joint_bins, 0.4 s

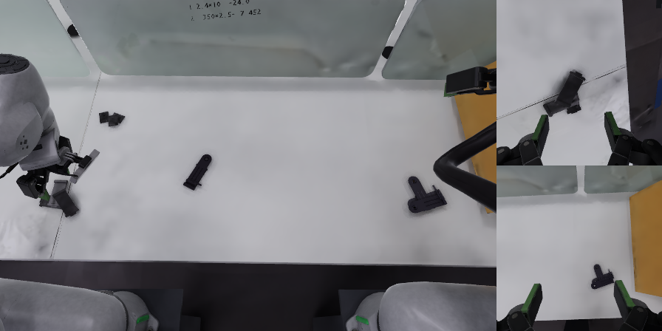R joints -4 -62 -8 -160 -3 126 -5, 351 -366 404, 48 1 -88, -1 -100 -1, 90. L joints -7 -13 28 -159 32 135 103, 300 467 123, -21 22 -95, -93 24 26, 73. Camera 3 2 849, 43 1 -90, 0 -100 -1

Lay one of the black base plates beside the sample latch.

128 128 128 128 128 128 128 254 137 157 143 115 194 189 157 201
